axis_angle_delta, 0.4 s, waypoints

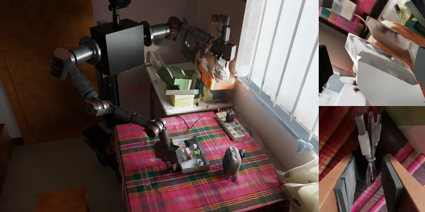R 689 -214 21, 23 9 -97, 94 21 25, 22. L 478 427 344, 0 2 -100, -100 -3 0, 72. Camera 1400 -949 1117, -61 55 -56, 67 74 0

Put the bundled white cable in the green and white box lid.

right position: 0.0 0.0 0.0; rotation: 0.24 0.12 -0.96 0.1; gripper: 0.9
left position: 0.0 0.0 0.0
